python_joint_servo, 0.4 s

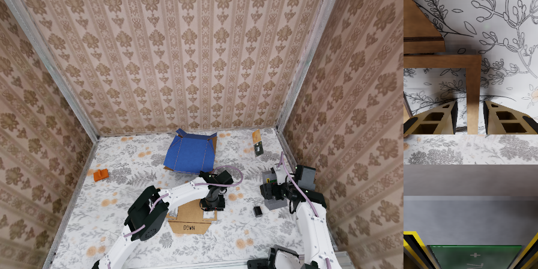R joints -22 59 43 -38 -21 -26, 269 -355 157, 62 12 -77, 17 -99 -1, 82. L joints -57 136 109 -56 6 -51, 244 -109 18, -3 -15 -99, -11 -98 15, 26. Camera -89 -35 896, 67 -4 -74, -7 -100 -1
right.servo_j([-0.390, 1.030, 0.742, -0.669, -0.359, -0.446])
right.gripper.move(0.082)
left.servo_j([-1.003, 2.375, 1.898, -0.986, 0.106, -0.893])
left.gripper.move(0.026)

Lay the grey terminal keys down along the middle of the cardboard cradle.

right.gripper.move(0.041)
left.servo_j([-1.003, 2.371, 1.885, -0.961, 0.103, -0.894])
left.gripper.move(0.021)
